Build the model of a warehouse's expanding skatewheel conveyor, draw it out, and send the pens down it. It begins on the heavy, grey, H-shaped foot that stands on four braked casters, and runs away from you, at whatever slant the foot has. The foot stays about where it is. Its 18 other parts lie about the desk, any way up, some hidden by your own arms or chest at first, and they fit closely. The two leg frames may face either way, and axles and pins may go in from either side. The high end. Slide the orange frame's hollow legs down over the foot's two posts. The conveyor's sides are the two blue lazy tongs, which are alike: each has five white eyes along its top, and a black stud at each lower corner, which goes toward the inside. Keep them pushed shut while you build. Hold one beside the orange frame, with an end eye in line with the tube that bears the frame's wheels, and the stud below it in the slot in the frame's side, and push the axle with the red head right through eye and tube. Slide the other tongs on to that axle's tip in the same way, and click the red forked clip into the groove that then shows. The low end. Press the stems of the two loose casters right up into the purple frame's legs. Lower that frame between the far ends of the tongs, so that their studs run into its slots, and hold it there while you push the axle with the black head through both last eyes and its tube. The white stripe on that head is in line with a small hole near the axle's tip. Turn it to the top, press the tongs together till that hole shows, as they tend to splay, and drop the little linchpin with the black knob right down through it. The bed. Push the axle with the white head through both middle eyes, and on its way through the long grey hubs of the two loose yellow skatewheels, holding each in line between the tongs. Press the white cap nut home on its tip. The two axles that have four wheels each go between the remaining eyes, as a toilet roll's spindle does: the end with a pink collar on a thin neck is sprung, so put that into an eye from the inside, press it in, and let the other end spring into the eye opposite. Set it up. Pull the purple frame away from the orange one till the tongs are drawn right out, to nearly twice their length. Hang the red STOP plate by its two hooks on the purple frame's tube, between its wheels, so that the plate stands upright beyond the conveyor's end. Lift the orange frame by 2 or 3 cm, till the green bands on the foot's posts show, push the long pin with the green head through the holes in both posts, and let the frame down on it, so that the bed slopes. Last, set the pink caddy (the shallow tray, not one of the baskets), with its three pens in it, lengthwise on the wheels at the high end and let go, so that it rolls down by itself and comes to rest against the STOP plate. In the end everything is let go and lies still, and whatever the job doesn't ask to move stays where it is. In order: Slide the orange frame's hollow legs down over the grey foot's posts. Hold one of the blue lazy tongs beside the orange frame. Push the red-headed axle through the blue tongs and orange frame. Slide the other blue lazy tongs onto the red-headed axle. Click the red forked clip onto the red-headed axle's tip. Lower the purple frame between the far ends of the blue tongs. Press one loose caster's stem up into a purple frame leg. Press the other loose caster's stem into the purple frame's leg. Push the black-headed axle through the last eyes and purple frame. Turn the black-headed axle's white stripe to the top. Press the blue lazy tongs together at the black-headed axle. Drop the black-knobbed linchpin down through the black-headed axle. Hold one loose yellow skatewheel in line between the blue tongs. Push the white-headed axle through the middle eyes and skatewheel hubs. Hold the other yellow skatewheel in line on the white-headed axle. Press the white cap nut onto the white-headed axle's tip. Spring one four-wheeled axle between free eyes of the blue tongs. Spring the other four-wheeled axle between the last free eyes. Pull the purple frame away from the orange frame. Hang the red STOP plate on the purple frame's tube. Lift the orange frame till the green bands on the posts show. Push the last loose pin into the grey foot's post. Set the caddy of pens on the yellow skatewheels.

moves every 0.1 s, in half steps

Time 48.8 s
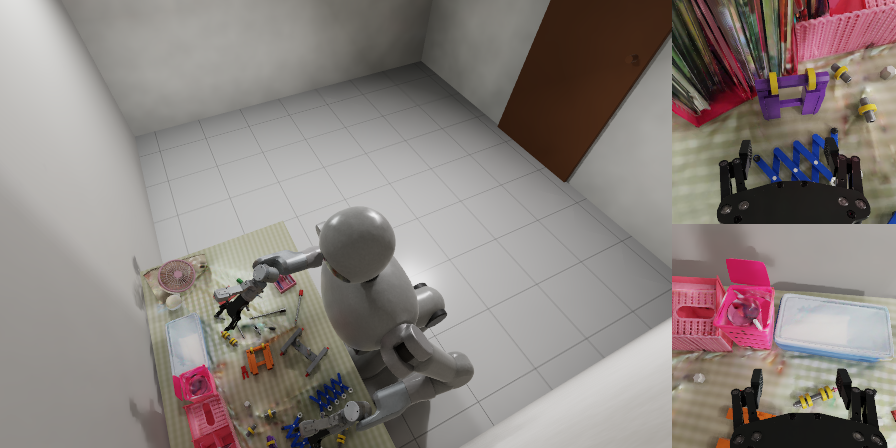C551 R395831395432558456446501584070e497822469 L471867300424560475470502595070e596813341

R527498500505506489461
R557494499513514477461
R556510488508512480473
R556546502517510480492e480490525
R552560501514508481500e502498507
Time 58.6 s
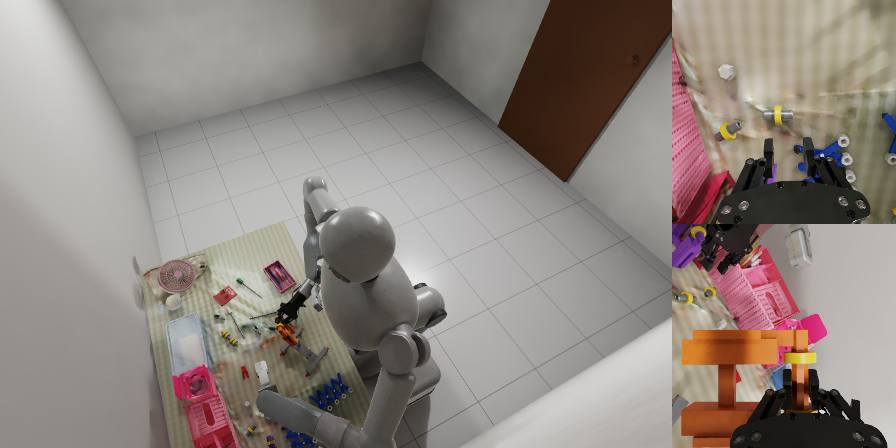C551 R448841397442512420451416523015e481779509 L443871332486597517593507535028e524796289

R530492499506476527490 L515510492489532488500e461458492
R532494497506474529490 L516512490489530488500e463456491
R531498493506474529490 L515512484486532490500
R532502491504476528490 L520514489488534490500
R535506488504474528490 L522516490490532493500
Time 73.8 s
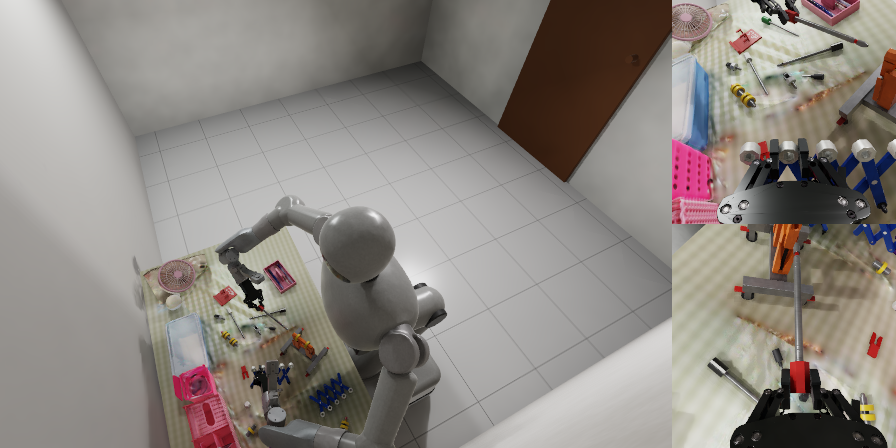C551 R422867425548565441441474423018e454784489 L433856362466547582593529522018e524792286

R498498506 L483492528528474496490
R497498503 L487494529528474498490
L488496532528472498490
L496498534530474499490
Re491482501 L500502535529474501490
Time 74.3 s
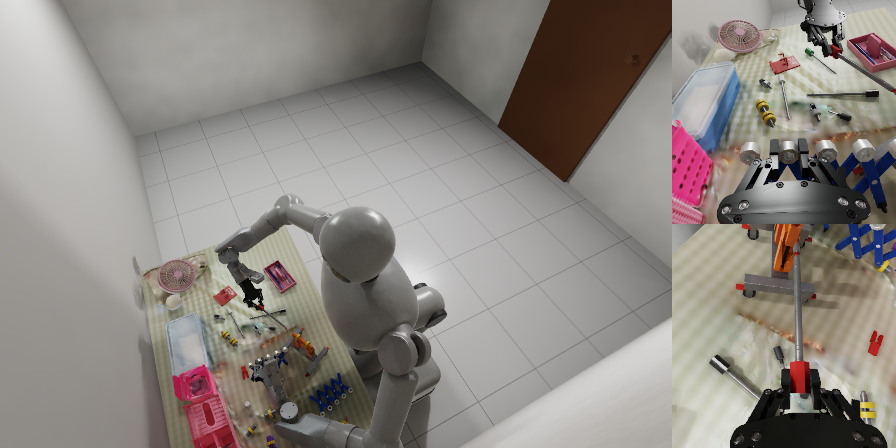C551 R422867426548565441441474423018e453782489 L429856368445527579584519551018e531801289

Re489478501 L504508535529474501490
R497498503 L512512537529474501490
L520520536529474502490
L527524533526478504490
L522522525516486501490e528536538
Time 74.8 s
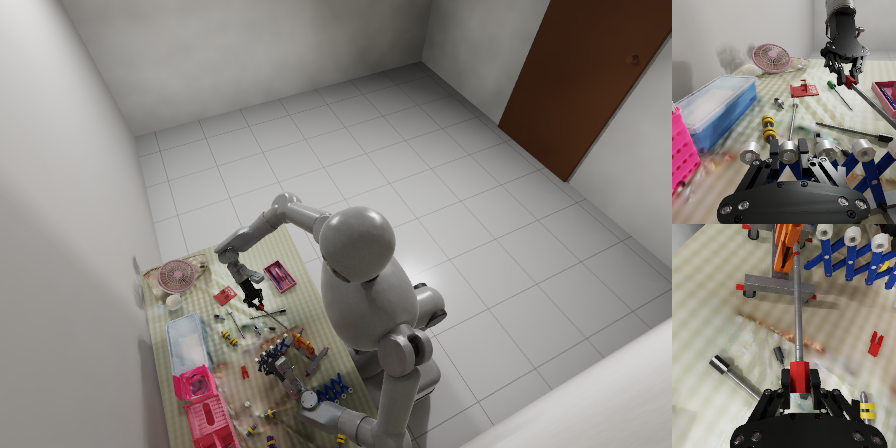C551 R422867426548566442441474423018e451780488 L433860375428508569570507571018e538811297

L516518517512490502490e522528532
Re494484500 L511512512511490504490
Re492484500 L515514513510492503490
L511508512508494502490
L510508509508494502490
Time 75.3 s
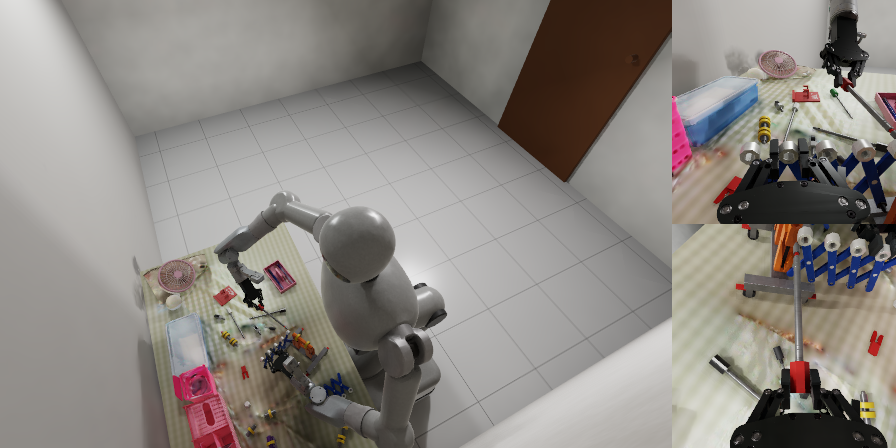C551 R422867426548566442441474423018e450778488 L436863378423501564564503577018e542816303

L508506509508496502490
L508508509506496502490
L506506508506494502490
L504504507506496502490
Re496488501 L501500504
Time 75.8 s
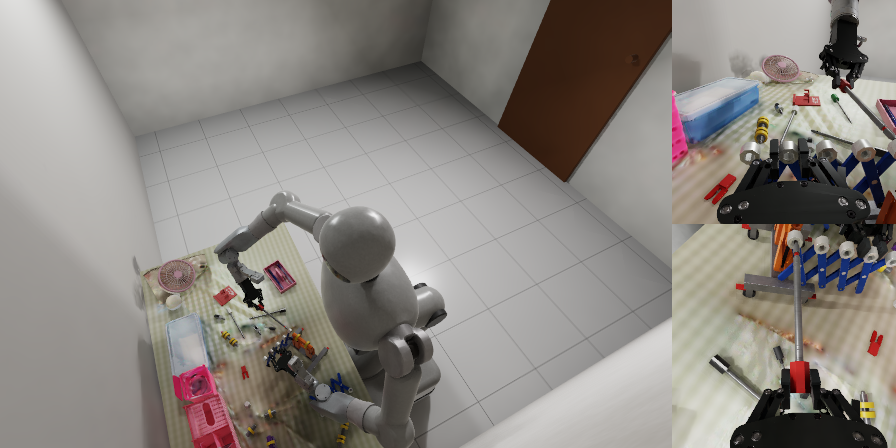C551 R422867426548565441441474423018e450778488 L438865380421497561561500579018e543818307

Re496488501 L498496499
L498494499
L498496501
L498494501
L498494499
L498494499
L498496501
L498496499
L498496499
L498496499
L496496499
L496496499
L498496499
L498496501
L498496501
R503500497 L503494497
R506500494 L507492492501500498490
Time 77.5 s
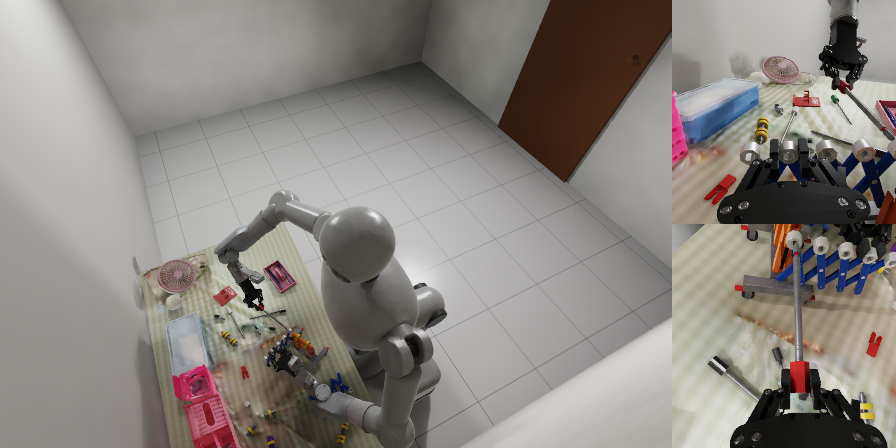C551 R422866425548565441441474423018e450777488 L439865379421497561561500579018e543818306

R508502494 L508492488
R507502496 L505492491
R508502494 L506496494
R511504493 L509496492
R511504493 L509496492
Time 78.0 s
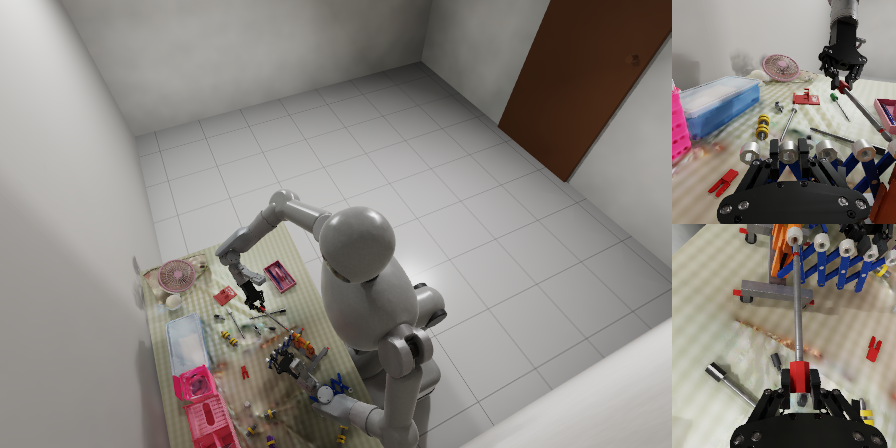C551 R424867423548565441442474423018e450776489 L441864377421498561561500579018e545817304

R507502498 L506496495
hold
hold
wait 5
R500500500499500502504
R500498500
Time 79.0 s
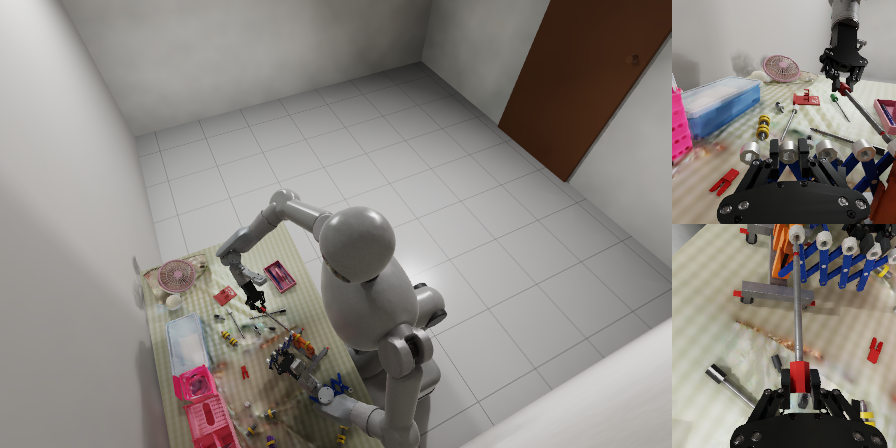C551 R425867423547566441442474423018e450776489 L441864377421498561561499579018e546817304

hold
hold
R506498495
R509498492
R511500491
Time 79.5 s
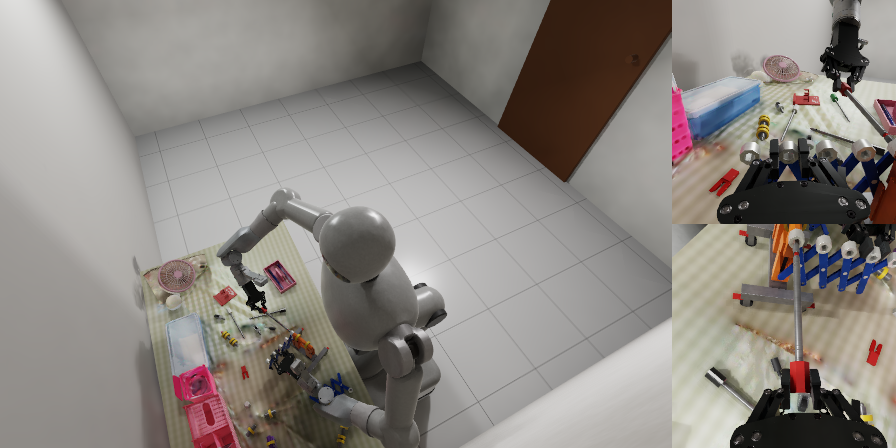C551 R426866422547566441442473423018e451776490 L441864377421498561561500579018e546817304

R513500491
R507500496
hold
hold
hold
R507502496
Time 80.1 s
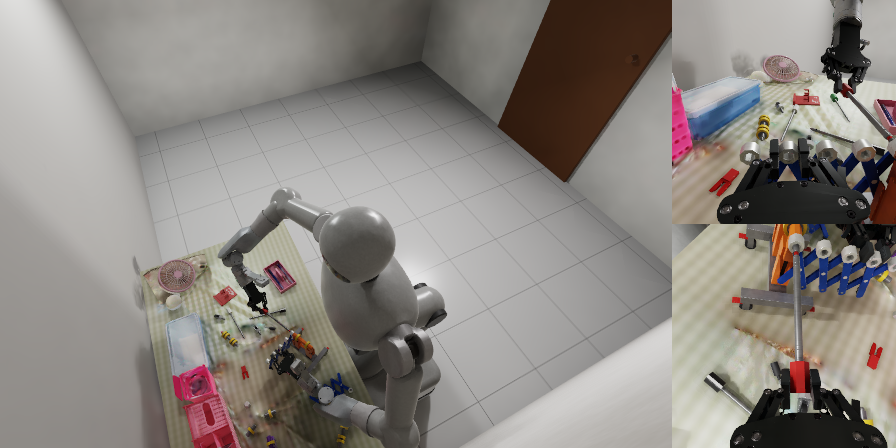C551 R427866421547566441442473423018e451775491 L441864377421498561561500579018e546817304

R513502491502498501500
R523502486
R529502482
R539500474
R548500467
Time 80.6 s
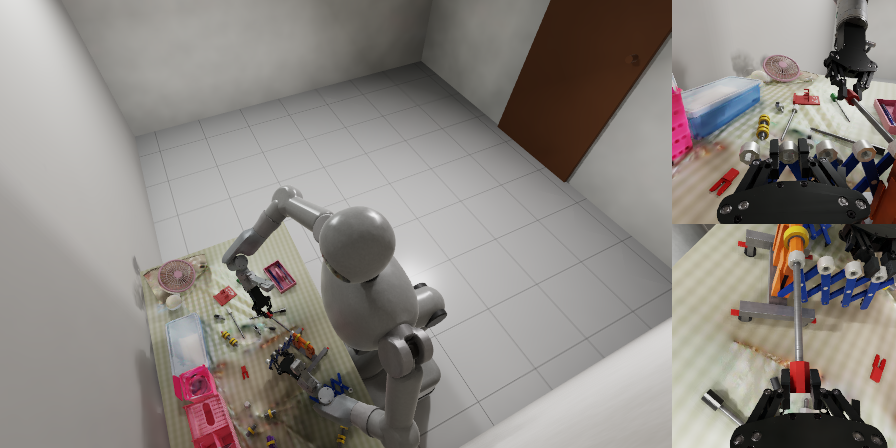C551 R433867416547567442442474423018e452775492 L441864377421498561561500579018e546817304

R550500465
R550498465
R553498464
R552500466
R534500479
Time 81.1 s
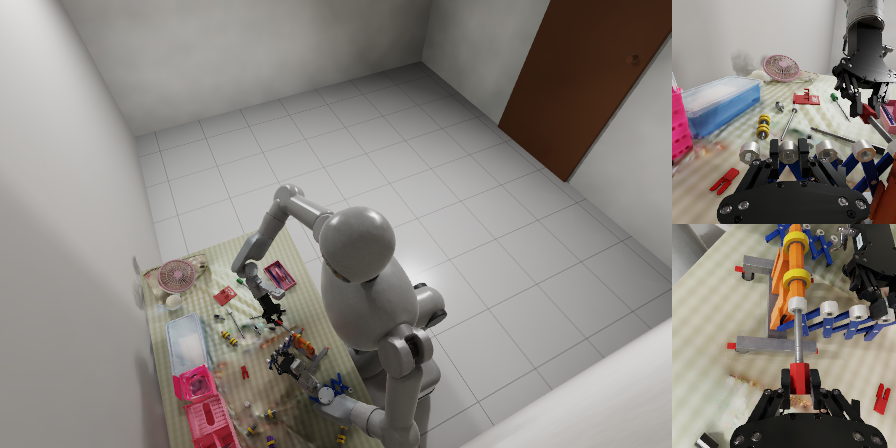C551 R444867408547567442442474423018e454774494 L441864377421498561561500579018e546817304

R529500482
R531500480
R534500479
R521500487
R517500491
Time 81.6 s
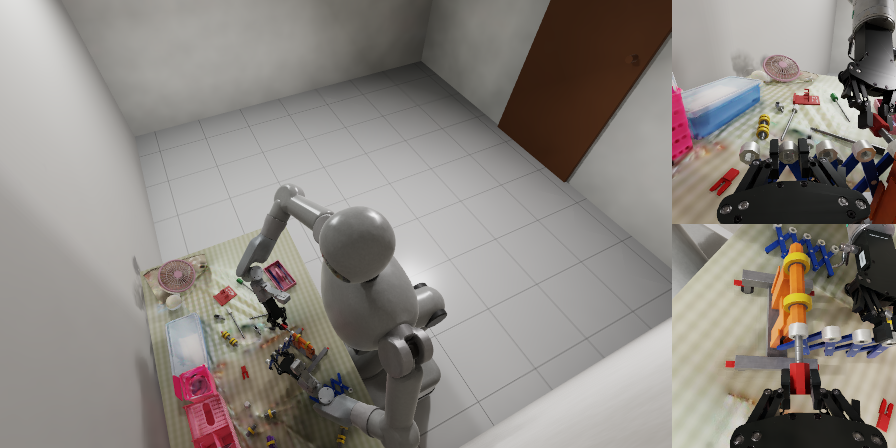C551 R450867404547567442442474423018e454775494 L441864377421498561561500579018e546817304

R518500489
R520500489
R518500489
R512500493
R512500493
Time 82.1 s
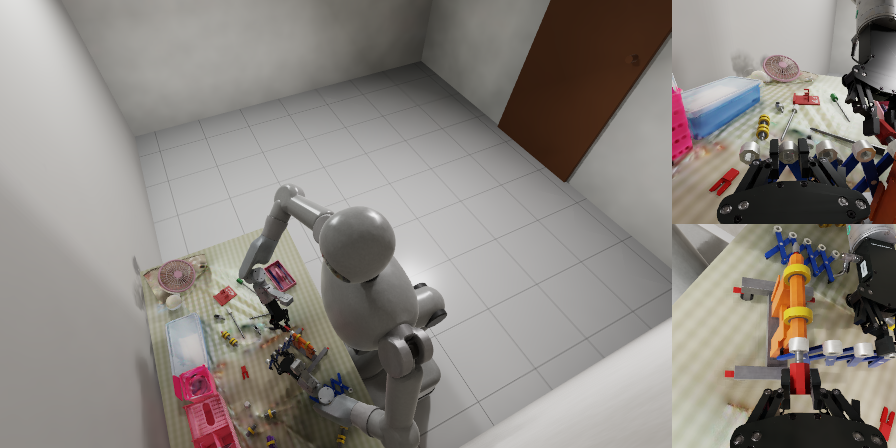C551 R452867402547567442442474423018e454775494 L441864377421498561561500579018e546817304

R516500490
R517500491
R512500495
R507500498
R505500497
R505500497
R504500499
R504500499
R504500499
R504500499
R504500499
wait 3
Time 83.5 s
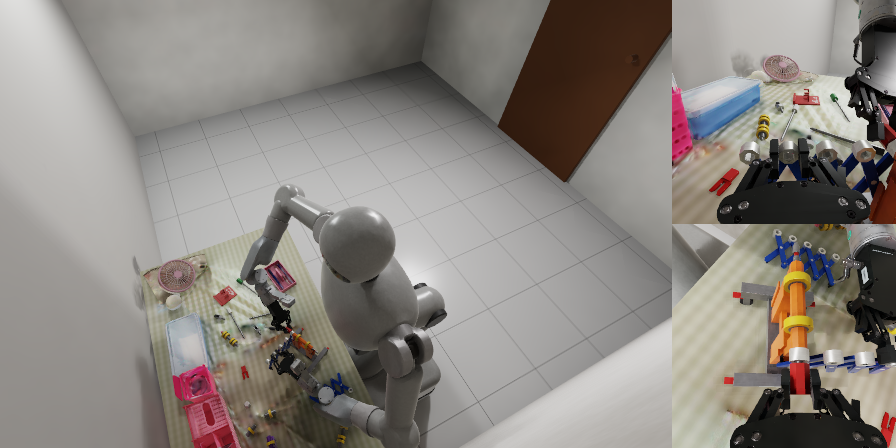C551 R454867400547567442442474423018e454775494 L441864377421498561561499579018e546817304

R502500499500500500514 L500500500500500500514
R502500501500500500510 L500500500500500500511
R498502501500500500507 L500500500500500500509
R493502502
R493502502
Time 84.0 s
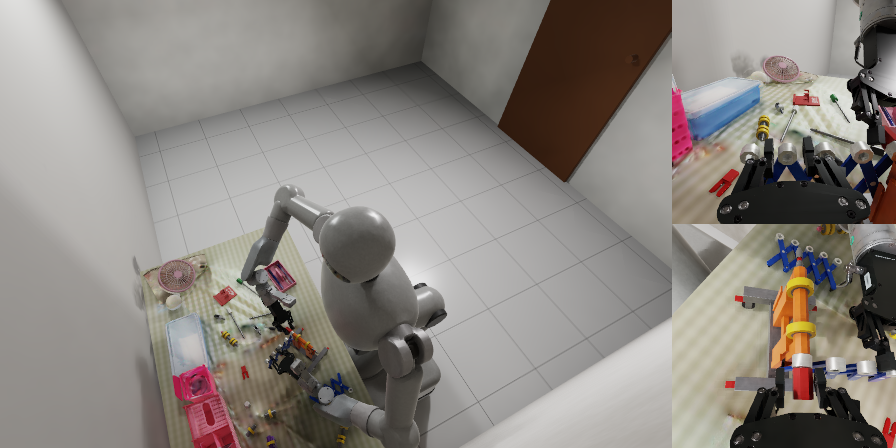C551 R456866400548566442443474422028e455775494 L441864377421497561561500579028e546817303

R493502502
R493502502
R493502502
R493502502
R480480519 L519502485
R466460536 L538502470
R470470524 L531506474
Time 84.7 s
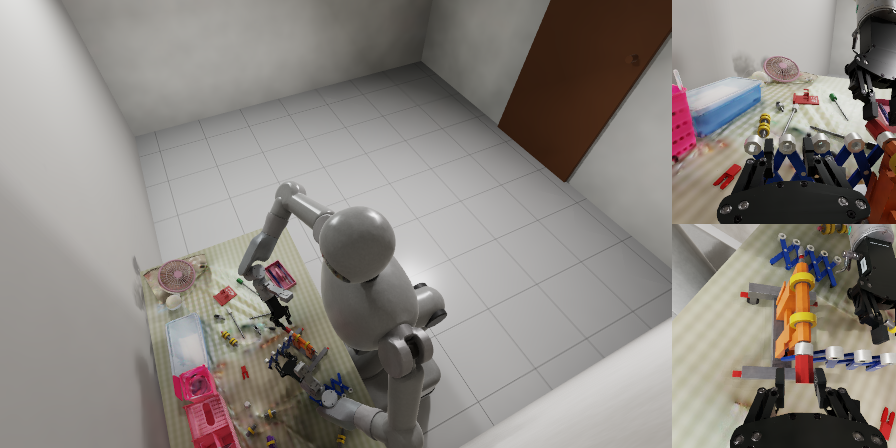C551 R452863405548566442442474422028e455773496 L445864373421497561561500579028e549816301

R481468507507502496472 L510514482504490489500
R490454499515500486472 L495516482506480479500
R482478497515500484484 L496520480508478475500
R481514494515500484500 L496518480510478476500
R486548498513500483500 L496518480509478478500
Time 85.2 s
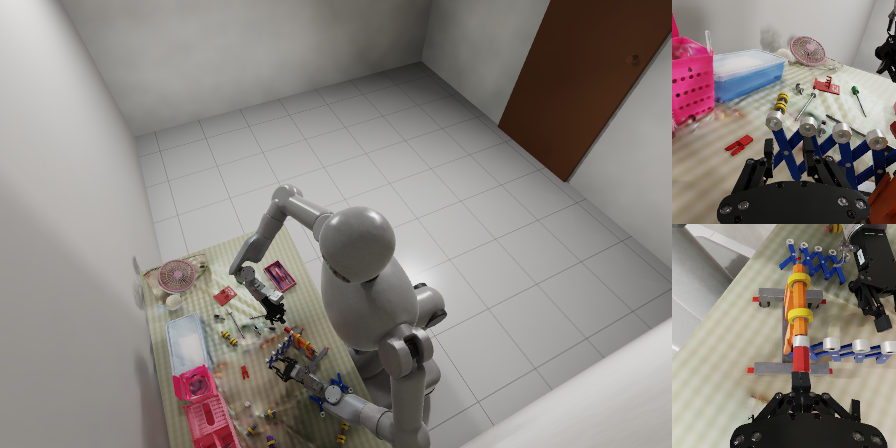C551 R450861405557566451440493420000e452774492 L444868368412510547545484588028e553815300

R490564497510500486500 L497516482508480480500
R496550499509500492500 L500510487505488485500
R501520498 L498510487505488485500
L494516479506482481500
L496518480509478478500e519506512
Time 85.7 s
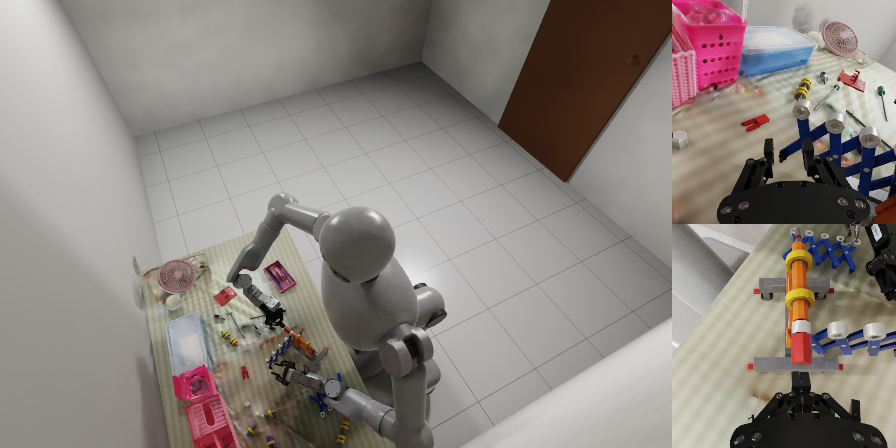C551 R449868405560565454440499420000e449779486 L442872364409523533527473592028e556815301

L496518478510476476500e519508514
L498518480511474476500
Re492490493 L498516480511474476500
Re490488493 L499516483511478478500
R494498498 L499512483510478480500
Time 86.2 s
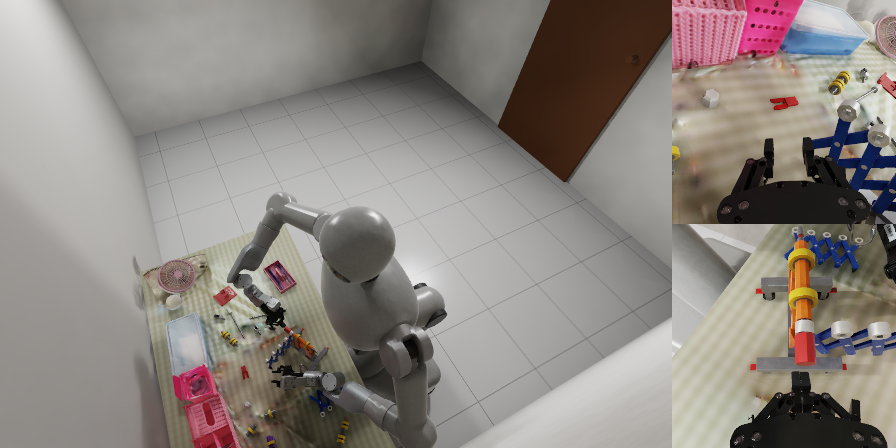C551 R449869406561565454440500420000e448777486 L441877357410541515498461592028e559817304

R494498498 L500516479511476478500
R497498497 L501516482511476478500
R497496497 L504514480510476480500
R497496497 L506512481512476481500
R499498498 L510514480514476481500
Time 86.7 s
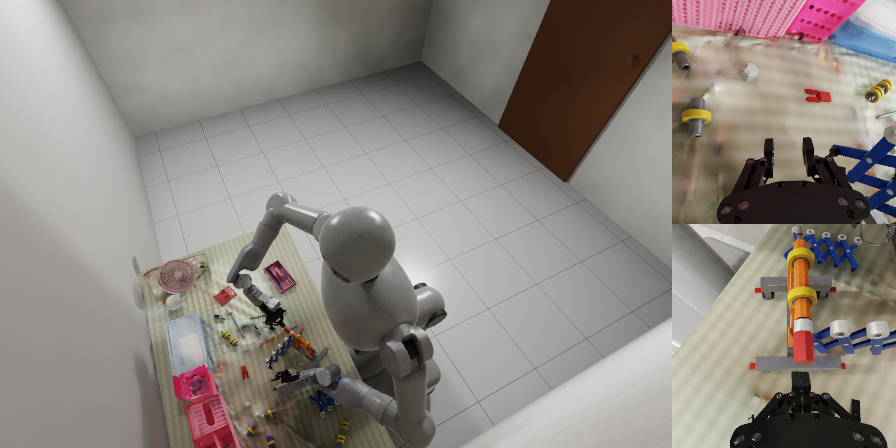C551 R449869406561565454440500420000e448777485 L442882351418557501470455584028e559819308

L514514481514474481500
Re492490493 L520514481516474482500
Re492490493 L524510482518476482500
R496496499 L531510480518478482500e526506518
R497496497 L534508483517478484500e530504520
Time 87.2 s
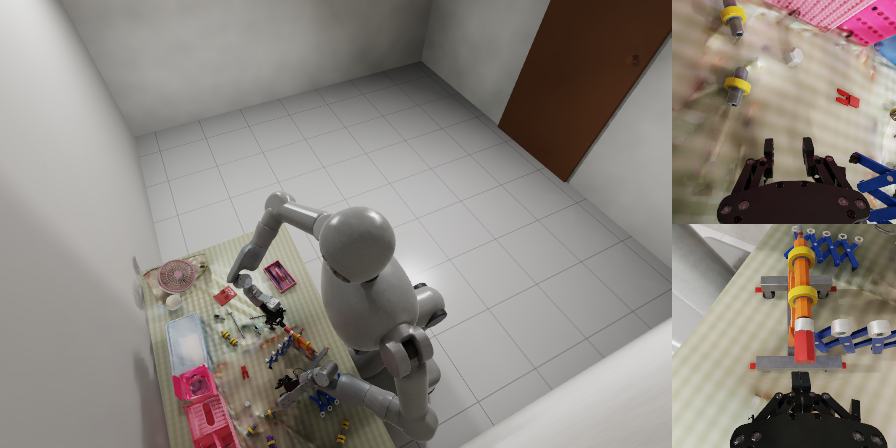C551 R449869406560565454440500420000e447776485 L448885346429570493445451568028e562821312

R497496497 L545510484520476483500
R497496497 L546508485520476483500
R497496497 L549508484519476485500
R499496498 L550508486519476485500
R499498498 L552508487518474482500
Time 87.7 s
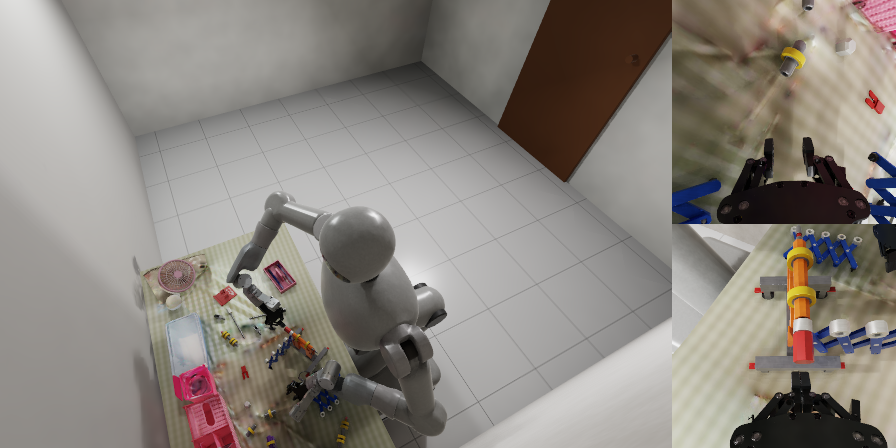C551 R449869406560565454440500420000e447776485 L460887343442581493425451544028e569820314

L552504487517474484500
Re492492493 L551504491517474486500
Re492490493 L551506491515476484500
R496498499 L552506493517474484500
R497498497 L550504492517472486500e530498524
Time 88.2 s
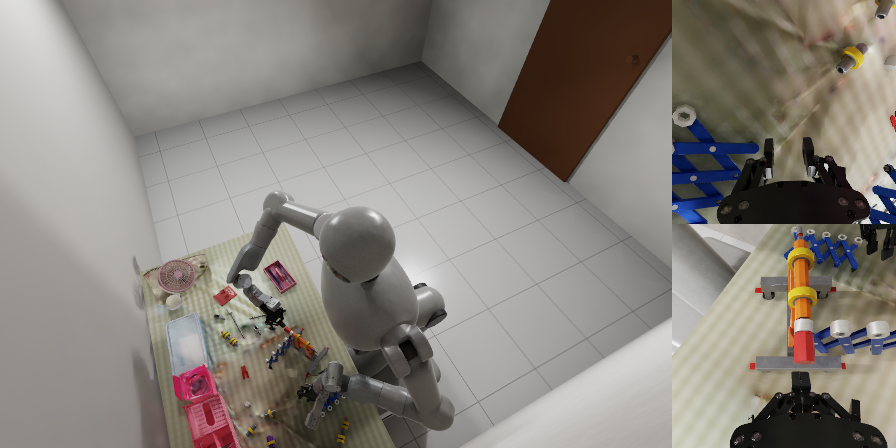C551 R449869406561565454440500420000e446774484 L473888340456589494411457517028e576819317

L552506495515472486500
L546504499515474486500
L544504499517474486500
L545504497517472486500
L547504496515470486500
